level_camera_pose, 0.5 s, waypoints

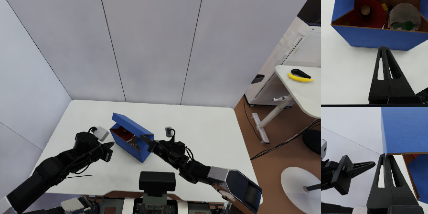R -62 604 306, -81 0 58, 29 87 40, 2. L -197 627 282, 38 64 66, 87 0 -50, 0. Camera 853, 2 78 62, 100 -3 0
R484651327419500558529587540002 L451657321538564566587500450000

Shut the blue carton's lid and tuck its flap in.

R483656323419501558546562563000
